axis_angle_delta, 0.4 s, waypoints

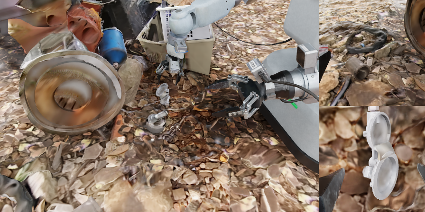R 403 -318 96, 17 -1 -98, 98 -7 17, 81. L 427 204 400, 96 -15 -22, -16 -99 -2, 101. Camera 639 672 792, -15 -76 -63, -98 20 0

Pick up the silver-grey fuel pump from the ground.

right position: 1.9 -0.4 -6.8; rotation: -0.19 0.87 -0.45 1.2; gripper: 8.0
